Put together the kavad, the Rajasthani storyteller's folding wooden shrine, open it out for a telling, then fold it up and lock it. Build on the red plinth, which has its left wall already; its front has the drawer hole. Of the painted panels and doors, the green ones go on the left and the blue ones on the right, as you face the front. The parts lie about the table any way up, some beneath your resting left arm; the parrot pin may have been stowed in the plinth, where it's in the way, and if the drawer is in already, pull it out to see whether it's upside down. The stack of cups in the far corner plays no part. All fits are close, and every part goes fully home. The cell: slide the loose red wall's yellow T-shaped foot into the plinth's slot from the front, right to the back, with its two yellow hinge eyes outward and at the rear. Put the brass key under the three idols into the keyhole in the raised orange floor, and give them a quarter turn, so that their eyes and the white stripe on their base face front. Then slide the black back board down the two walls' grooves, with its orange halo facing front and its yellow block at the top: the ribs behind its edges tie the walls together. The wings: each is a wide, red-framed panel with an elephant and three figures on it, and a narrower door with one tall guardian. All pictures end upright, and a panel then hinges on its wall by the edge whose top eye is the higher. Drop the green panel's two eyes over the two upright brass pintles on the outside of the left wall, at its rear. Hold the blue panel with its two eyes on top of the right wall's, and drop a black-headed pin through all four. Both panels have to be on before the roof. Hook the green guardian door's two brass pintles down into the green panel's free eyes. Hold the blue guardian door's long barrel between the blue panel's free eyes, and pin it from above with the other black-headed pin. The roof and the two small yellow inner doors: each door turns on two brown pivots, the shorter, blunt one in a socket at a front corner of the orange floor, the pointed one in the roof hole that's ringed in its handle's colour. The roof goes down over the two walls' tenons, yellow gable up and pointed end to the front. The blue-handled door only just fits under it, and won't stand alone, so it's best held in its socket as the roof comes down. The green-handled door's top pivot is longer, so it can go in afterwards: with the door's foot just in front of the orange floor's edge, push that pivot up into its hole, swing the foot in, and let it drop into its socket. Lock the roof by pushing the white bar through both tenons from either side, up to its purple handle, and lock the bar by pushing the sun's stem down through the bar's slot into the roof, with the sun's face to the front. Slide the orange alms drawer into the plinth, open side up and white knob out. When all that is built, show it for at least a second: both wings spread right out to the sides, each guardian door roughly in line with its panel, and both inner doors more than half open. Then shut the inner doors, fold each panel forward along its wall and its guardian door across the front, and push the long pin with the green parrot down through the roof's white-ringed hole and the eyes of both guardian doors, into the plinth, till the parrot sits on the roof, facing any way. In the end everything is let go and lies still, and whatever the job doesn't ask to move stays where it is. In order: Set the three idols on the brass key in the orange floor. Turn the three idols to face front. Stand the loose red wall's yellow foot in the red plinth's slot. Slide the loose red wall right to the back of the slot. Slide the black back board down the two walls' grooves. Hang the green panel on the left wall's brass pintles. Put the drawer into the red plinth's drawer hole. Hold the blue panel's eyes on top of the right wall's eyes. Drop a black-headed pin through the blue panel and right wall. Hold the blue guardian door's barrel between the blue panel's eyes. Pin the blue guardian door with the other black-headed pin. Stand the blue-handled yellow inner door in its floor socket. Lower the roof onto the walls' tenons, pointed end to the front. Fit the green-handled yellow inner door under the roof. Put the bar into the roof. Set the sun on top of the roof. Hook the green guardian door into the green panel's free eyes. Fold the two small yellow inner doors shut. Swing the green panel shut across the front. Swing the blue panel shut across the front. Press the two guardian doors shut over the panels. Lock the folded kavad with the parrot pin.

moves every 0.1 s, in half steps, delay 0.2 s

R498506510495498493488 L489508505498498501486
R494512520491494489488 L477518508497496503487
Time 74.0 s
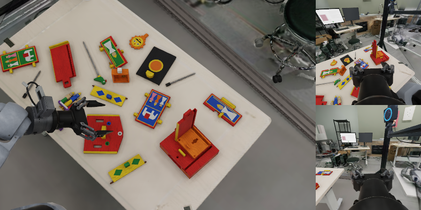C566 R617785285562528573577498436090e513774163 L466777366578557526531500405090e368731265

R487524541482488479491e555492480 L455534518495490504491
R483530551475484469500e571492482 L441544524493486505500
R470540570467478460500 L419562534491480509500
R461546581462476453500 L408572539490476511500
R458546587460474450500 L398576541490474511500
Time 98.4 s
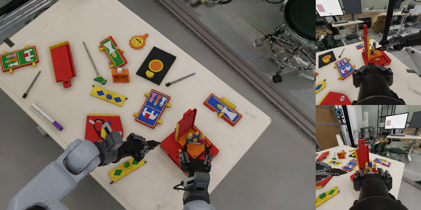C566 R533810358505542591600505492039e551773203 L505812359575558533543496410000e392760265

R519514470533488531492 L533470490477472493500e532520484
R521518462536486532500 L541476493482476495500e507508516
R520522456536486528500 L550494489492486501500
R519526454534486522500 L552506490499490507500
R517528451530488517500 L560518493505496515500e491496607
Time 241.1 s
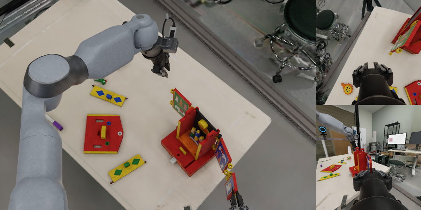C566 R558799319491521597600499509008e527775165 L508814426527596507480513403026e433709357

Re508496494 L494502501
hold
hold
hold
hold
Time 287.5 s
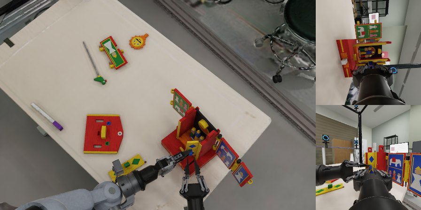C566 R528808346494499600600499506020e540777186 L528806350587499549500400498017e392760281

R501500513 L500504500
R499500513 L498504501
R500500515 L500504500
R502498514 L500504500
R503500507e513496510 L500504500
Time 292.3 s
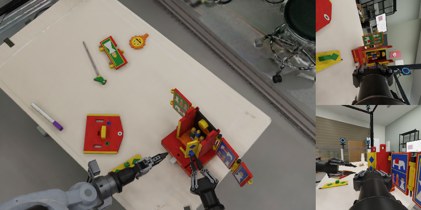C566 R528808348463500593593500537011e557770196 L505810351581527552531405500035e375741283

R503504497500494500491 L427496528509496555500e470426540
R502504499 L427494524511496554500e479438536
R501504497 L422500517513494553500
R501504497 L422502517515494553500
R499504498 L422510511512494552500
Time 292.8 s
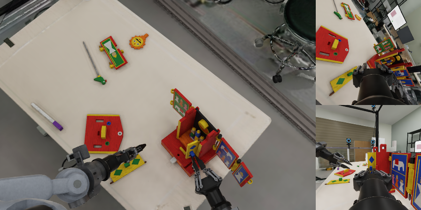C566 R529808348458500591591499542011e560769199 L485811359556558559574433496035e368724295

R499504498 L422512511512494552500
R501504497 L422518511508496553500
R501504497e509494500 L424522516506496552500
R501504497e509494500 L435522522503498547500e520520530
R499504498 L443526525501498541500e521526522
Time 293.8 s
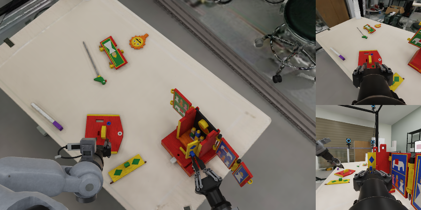C566 R529808348458499591591500542011e561768199 L454823369501574567600500498035e374723310

R499504498 L499506503
R501504497
R501504497
R499504498
R499504498
R501504497
R499504498
R499504498
R499504498
R499504498
R499504498
R499504498
R499504498 L500508509
R499504498 L499518518
L499524522
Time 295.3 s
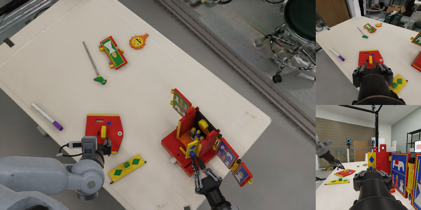C566 R529808348458499591591500542010e561768199 L454825370501574567600500498035e375726310

R499504498 L500526520
L499522518
L499520518
L499516513
L500512509
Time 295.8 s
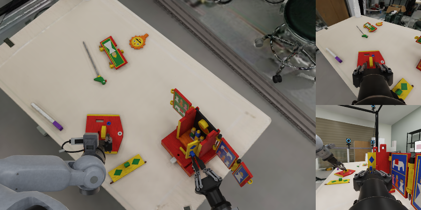C566 R529808348458499591591499542010e561768199 L454830375501574567600500498035e376729310

L501506502
hold
L501502497500500500470
L502500499500500500470
L500500500500500500480
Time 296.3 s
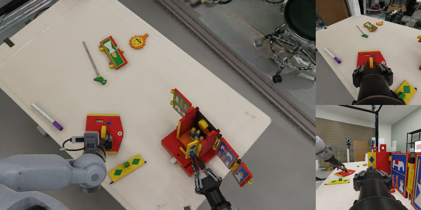C566 R529808348458499591591499542010e561768199 L454832376501574567600500498025e377730310

L500500500500500500492
L500500500500500500492
L500500500500500500492
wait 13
L500486500
L500472500
L506460504500504496490
L511460506499510494490
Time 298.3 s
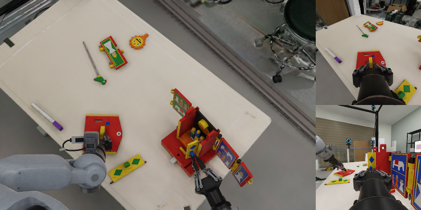C566 R529808348458499591591499542010e561768199 L453830376500574567600501499014e376727311

L517462510501520488490
L525464513503528481490
L526466515502536479490
L530466517504540479490
L529466520506540480490
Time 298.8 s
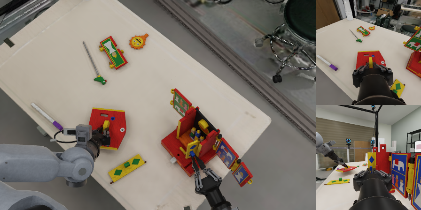C566 R529808348458499591591499542010e561768199 L460821378525573564597487478014e372712314

L527468521506542480490
L530466524508542479490
L529464526511542480490e492496486
L537462525513546479490e501504502
L541458528514546476490
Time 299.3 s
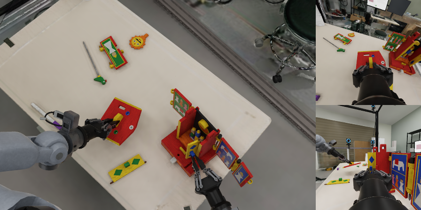C566 R529808348458499591591499542010e561768199 L470812381563560550575471441014e370702314

L551452530518548477490
L553452527521550478490
L554452522522548479490
L554450522524546481490e540536546
L561446519525542482490e533556525
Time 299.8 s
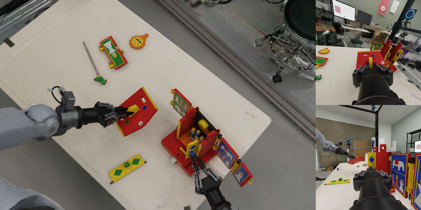C566 R529808348458499591591499542010e561768199 L484799384590537522534470411014e375706321

L566442521527538482490
L574430513532540484490
L577424512535538485490
L581416506537534490490
L581420499536532497490
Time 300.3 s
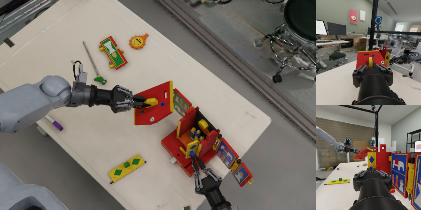C566 R529808348458499591591499542010e561768199 L500785385597523491493493401014e384717329

L579420485535532504490
L578418479535530511490
L572426466533532520490
L568430457532532527490
L560440452525532531490
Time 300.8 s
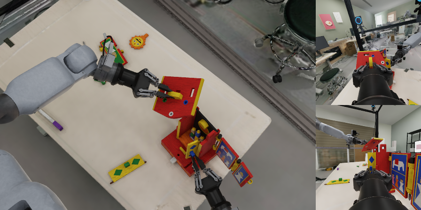C566 R529808348458499591591499542010e561768199 L518770381589538473464519409014e394719337

L553450448519534533490
L545468449513534534490
L539476450506532534490
L527498457500528530490
L522514462496526526490e580484537
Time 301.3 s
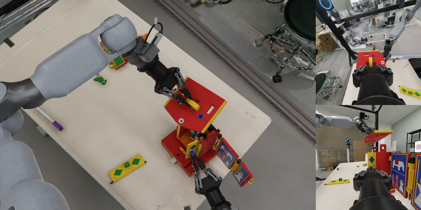C566 R529808348458499591591499542010e561768199 L528763368560569458433514427014e409721346

L510536474496518519490e549476526
L503546483495512513490
L498544490497504508490
L502532495
L502514499e497486503
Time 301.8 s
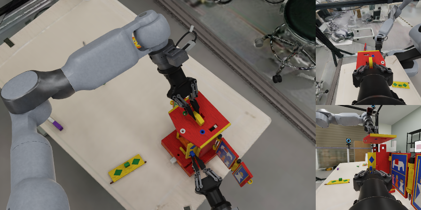C566 R529808348458499591591499542010e561768199 L530771362542575449422500437014e422719352

L499504498e498484505
hold
hold
hold
hold
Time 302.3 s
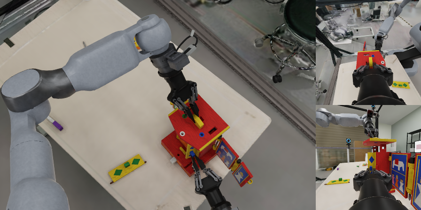C566 R529808348458499591591499542010e561768199 L530773362542575449423500437014e422718353

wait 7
R501502497503500501491
R500502496505502502491
R500502496
hold
hold
hold
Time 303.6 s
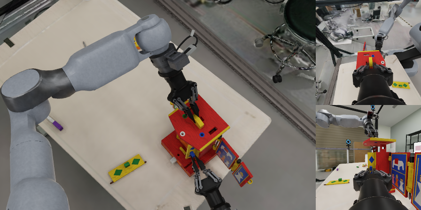C566 R529808348459497591591499541010e560768199 L530773362542575449422500437014e422718352

L498508501
L496514500
L496514500
L496512502e496478506
L495510504e497472508
L490512507
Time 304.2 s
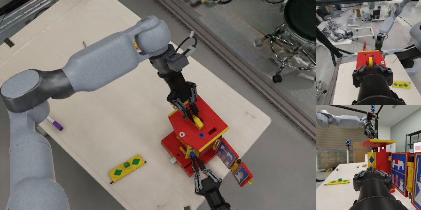C566 R529808347459497591591499541010e560769199 L530774361543574449422501437014e422718352

L497508503
L503506503
L502506499
L500506496e498478505
L496506495e495474504
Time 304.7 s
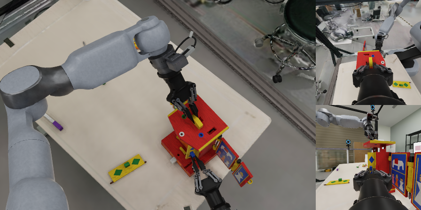C566 R529808347459497591591499541010e560769199 L530775362542575449422501437014e421715353

L488506499
L493504503
L496506506
L499508503
L502512499e504486505
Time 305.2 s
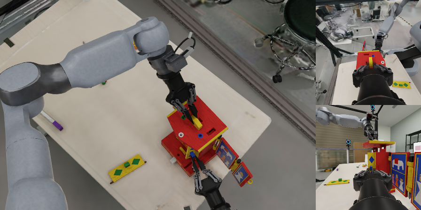C566 R529808347459497591591499541010e560769199 L529775362542575449422501437014e421712354

L501512497e504484505
L496508502
L498504501
L498504501
L498504501
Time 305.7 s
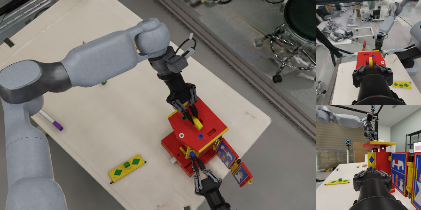C566 R529808347459497591591499541010e560769199 L530776362542575449422501437014e421710354

L498504501
L498504501
L498504501
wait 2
L501510502
L500518500
L500524500
L500522500
L500514500498502501490
L500510500e507488506
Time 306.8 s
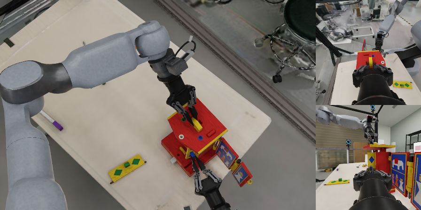C566 R529808347459497591591499541010e560769199 L530780362542575449422501437014e422710354

L500508500e504484505
L500508500
L500506500
L500506500
L500508500
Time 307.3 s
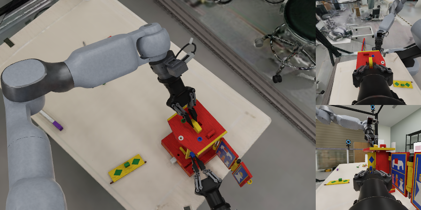C566 R529808347459497591591499541010e560769199 L529782362541575448422500438014e423709355

L500510500
L500510500
L500510500e502490504
L500510500e502488504
L500508500
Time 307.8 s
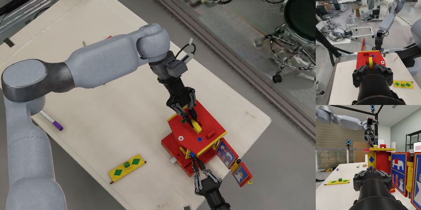C566 R529808347459497591591499541010e560769199 L529783362542574448422500438014e423709355

L500508500
L500508500
L500508500
L500508500
L500508500
L500508500
L500508500
L500508500
L500508500
L500508500
L500508500500500500514
L500508500500500500510
L500506500501500502508
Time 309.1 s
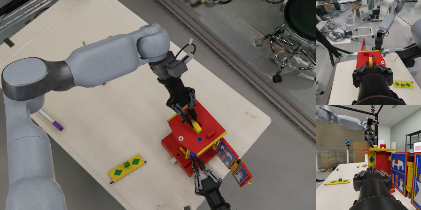C566 R529808347459497591591499541010e560769199 L530783362542574448422500438015e423708355

hold
hold
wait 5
R500500500500500500514
R500500500500500500506
hold
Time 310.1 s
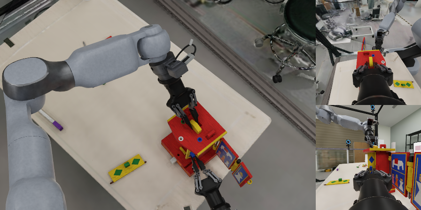C566 R529809347459497591591499541012e560769199 L530784362541575448422500438023e423708355

R504482509
R504480509
R503486507
R502490505
R502490505
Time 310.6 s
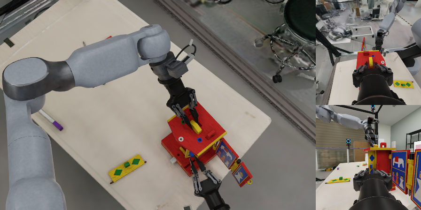C566 R528810347459498591591500541016e560769199 L530784362541575448422500438023e423708355

R502488505
R502488505
R502490505
R502490505
R502490505
R502490505
R502490505
R502490505
R503492503
R501494502
R501496502
hold
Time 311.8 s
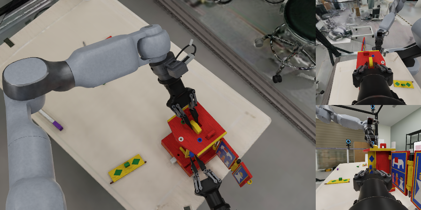C566 R529809347459497591591499541016e560769199 L530784362541575448422500438023e423710355

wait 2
Le494530492
Le495558485
L505498498e497570479
L505496498e501568478
L504496498
L504494500
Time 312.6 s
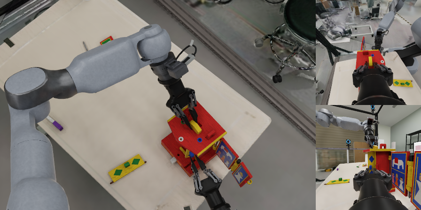C566 R529809347459497591591499541016e560769199 L529785362540576448421499438023e423718353

hold
hold
Re477514493
Re449526490
Re433532488
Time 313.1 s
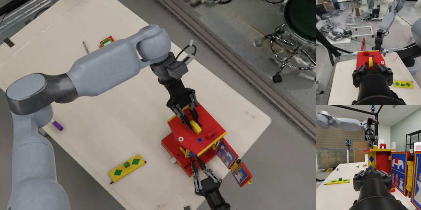C566 R529808348458497591591499542016e557770199 L530784362541575448422500438023e423722352

Re431530491
R504502498
R504502498
R498504496
R497504497
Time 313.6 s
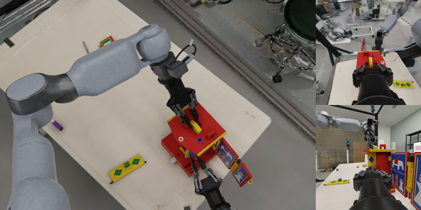C566 R529808348459497591591499541016e547775198 L530784362541575448422500438023e423722352

R497502497
R499502498
R499504498
R499504498
R499504498
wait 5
R504502485 L494490507
R510502474 L487480515
R518502452 L478462529
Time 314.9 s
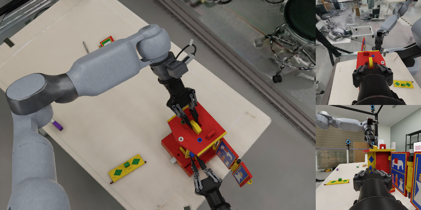C566 R529809347459497591591499541016e547775195 L529784362541575448422499438023e423721352

R522498440504502498500 L472450536e483456510
R516500434508506494500e508492435 L463460536502498495500e470450507
R508498435512510492500e497494434 L451482533
R492498447502512495500 L437512521501498497500
R484496459494514496500 L431526513499500494500
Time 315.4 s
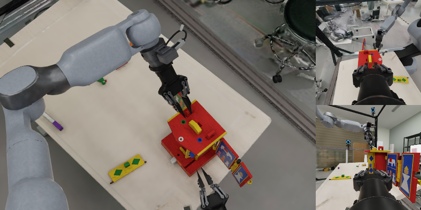C566 R534809333462494592593493537016e548773183 L521775370543575449422502437023e418714352

R475482469487514499500 L416556507496500495500
R472480471480514504500 L412572500494502496500e461482487
R474476476485510505500 L405588494491502500500e471486489
R481480482490508502500 L404594490490504502500
R492488492496504500500 L409596481490504502500
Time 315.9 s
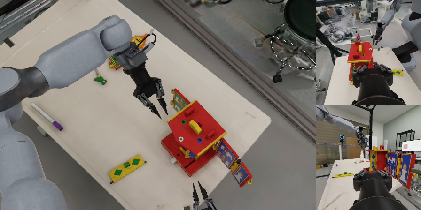C566 R529808324474507596596498526016e544771169 L501789371545570445421504439023e408712349

R495492498 L411594476490504502500
L412592469492504501500
L411590463493506503500
L421580454495506502509
L432570451498504501509
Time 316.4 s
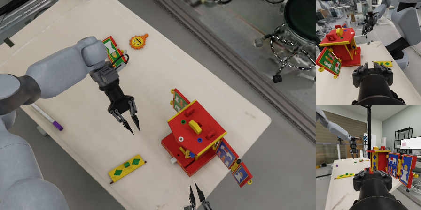C566 R528807323476509597597499525016e543771165 L479812364542567438417499444023e405714346

L456554454501502502507
L473544455
L499528463
L502522471
L507510486
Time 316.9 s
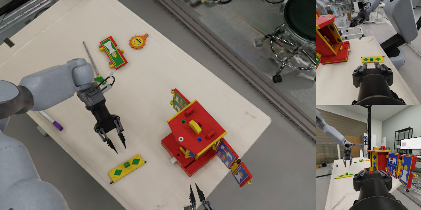C566 R528807323476509597597499525016e543771165 L469825354540567438416498445032e402716344

L502504490
hold
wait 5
L506508493502502499500
L511516484
L515520476
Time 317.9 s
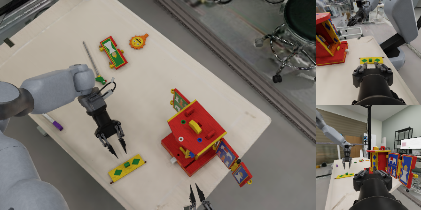C566 R528807323476509597597499525016e543771165 L470827352540567438416499445032e402717344

L515522476
L513520479
L512516482
L509512485
L508508488
